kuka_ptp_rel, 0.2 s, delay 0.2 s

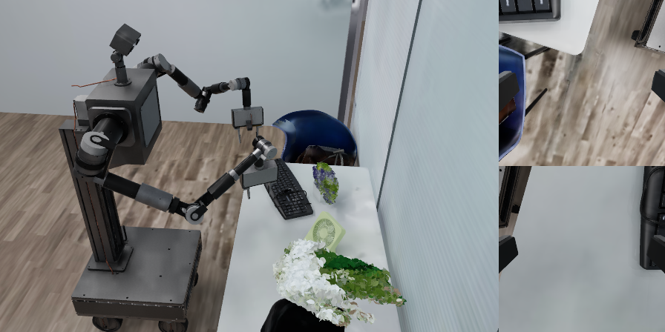R joints 155 -90 -125 -64 45 112 -71, 604 -82 125, 0 18 -98, 93 35 7, 82. L joints -117 -56 126 -120 -52 106 21, 526 365 121, 5 -17 -98, -96 -29 0, 82. Torso joints 548. Base. Camera 675 -1569 1285, -6 82 -56, 100 8 0

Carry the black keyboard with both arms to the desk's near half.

SET_base({forward 9.8, left -0.8, turn_left 0.04})
